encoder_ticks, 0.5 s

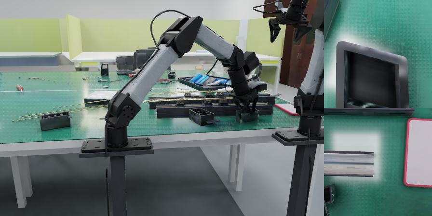R joints -12 76 98 -84 -5 -10, 270 -351 319, 48 -1 -88, 0 -100 1, 98. L joints -66 135 109 -37 3 6, 226 -206 43, 14 -43 -89, -95 -31 0, 38. Camera -760 284 344, 95 -14 -27, -14 -99 0
1912,2912,3166,1089,1991,1929,98,1301,3588,3289,1627,2078,2112,38

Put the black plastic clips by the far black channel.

1912,2912,3166,1089,1991,1929,98,1352,3330,3197,1461,2112,2172,0
